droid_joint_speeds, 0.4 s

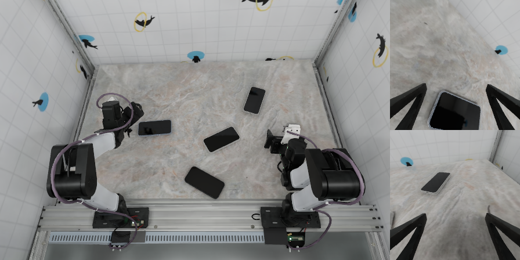R joints 1 87 2 64 1 6, 317 -310 64, 93 -2 -36, -5 -100 -7, 93. L joints 0 89 38 14 5 -38, 410 299 91, 80 -7 -60, 34 -77 54, 93. Camera -163 -14 951, 49 5 -87, 1 -100 -5

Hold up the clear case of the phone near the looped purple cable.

[0.00, 0.00, 0.00, 0.00, 0.00, 0.00, 0.00, -0.07, 0.14, 0.51, -0.75, 0.06, -0.59, 0.00]
